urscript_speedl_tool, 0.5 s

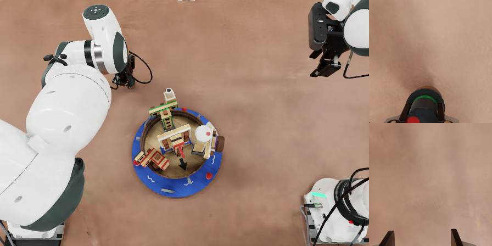R 401 577 386, 0 100 0, 16 0 99, 65. L -233 787 458, 0 100 0, 38 0 92, 32. Camera 849, 0 95 32, 100 0 0

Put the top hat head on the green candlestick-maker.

speedl(in_tool([0.000, 0.000, 0.000, 0.00, 0.00, 0.00]), a=5) # right
rq_move(65) # right
speedl(in_tool([-0.017, -0.008, -0.209, 0.00, 0.00, 0.69]), a=5) # left
rq_move(255) # left
